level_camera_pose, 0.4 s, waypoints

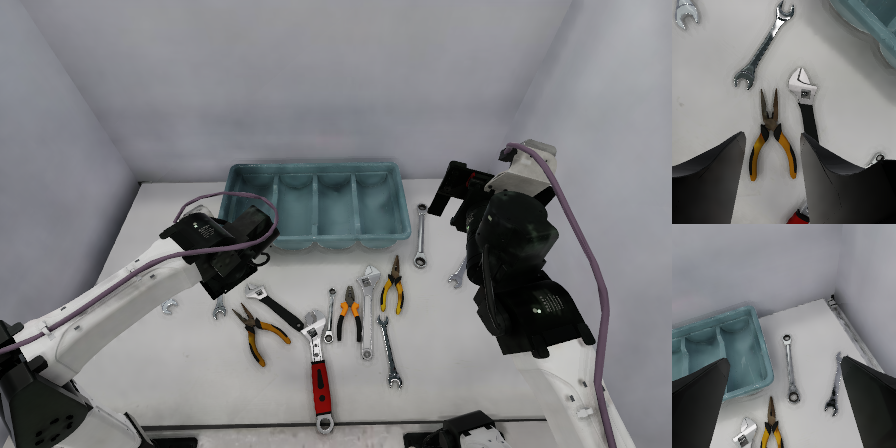R 231 406 388, 24 8 97, 96 12 -25, 93. L -221 610 342, -40 77 49, 75 -4 66, 47. Camera 799, 0 79 62, 100 0 0
R558602347524508597596512475093 L445653335460577549575496566047

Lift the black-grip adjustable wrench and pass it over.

L460681342470593522561501580047
